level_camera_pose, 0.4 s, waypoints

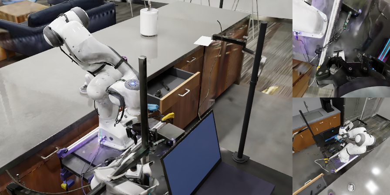R -11 951 1148, 12 99 11, 94 -8 -32, 74. Camera 1029, 0 52 86, 100 0 0
R497738537512599511594492468074

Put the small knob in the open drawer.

R465755515530595507556489418075
